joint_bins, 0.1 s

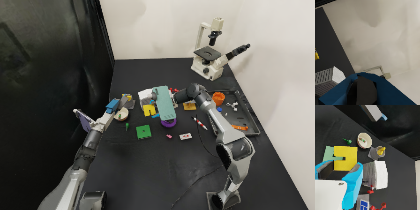R joints 22 102 -101 37 63 34, 423 28 204, 27 61 -74, 84 22 49, 60. L joints 4 59 -36 35 -20 27, 405 230 308, 99 -15 5, -9 -30 95, 35. Camera -112 -6 858, 66 1 -75, 1 -100 -1

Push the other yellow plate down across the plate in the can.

127 131 126 134 126 110 84 130 132 127 136 119 134 59
